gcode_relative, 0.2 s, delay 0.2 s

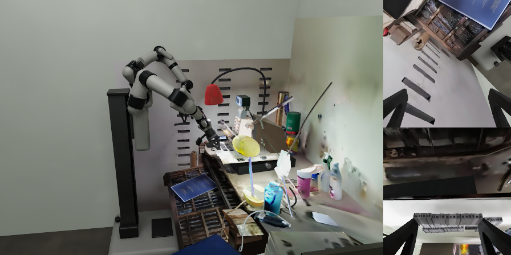R 453 -107 132, 50 -3 -87, 5 100 0, 66. L 307 176 225, 1 1 -100, -71 -70 -1, 89. Camera 27 -1746 872, 15 93 -34, 99 -16 0

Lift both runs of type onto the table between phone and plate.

T1 G91 G1 X-10.8 Y23.7 Z0.4 A0.1 B0.0 C2.7 S60.8
